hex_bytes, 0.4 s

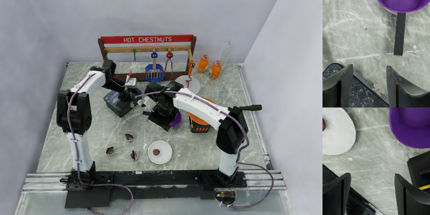R 59 807 404, -8 99 7, 46 -3 89, 51. L -103 823 566, 87 50 -2, -8 10 -99, 40. Camera 953, 3 85 52, 100 -3 0

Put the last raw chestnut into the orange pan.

8D456B8EC81F88361F6B18008008008008008008C7
